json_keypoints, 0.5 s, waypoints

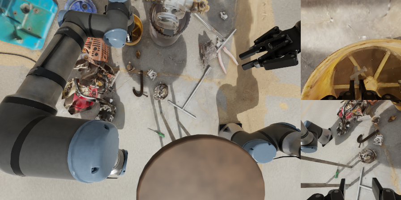R 400 -211 374, -33 65 -68, 74 -27 -61, 44. L 621 171 17, -9 0 -100, 100 1 -9, 11. Camera 343 94 761, -12 -2 -99, -6 -100 3
{"right": {"points": [439.6, -289.4, 456.4, 376.2, -202.8, 393.9, 424.0, -220.0, 354.5]}, "left": {"points": [631.5, 171.1, 136.6, 636.3, 171.2, 15.8, 605.8, 170.8, 18.4]}}

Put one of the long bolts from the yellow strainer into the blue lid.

{"right": {"points": [439.6, -289.5, 456.3, 376.5, -202.9, 393.7, 423.8, -219.9, 354.8]}, "left": {"points": [634.8, 172.5, 176.7, 634.3, 172.4, 56.3, 614.4, 172.2, 58.0]}}
